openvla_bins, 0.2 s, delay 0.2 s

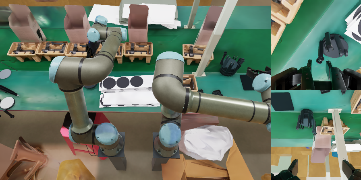R 624 -111 980, 3 -45 89, -100 0 3, 88. L -329 -220 1352, -40 67 63, 56 72 -41, 31. Camera 1217, -2 -52 -86

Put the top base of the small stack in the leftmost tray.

128 128 128 128 128 128 255 137 133 125 126 126 128 91
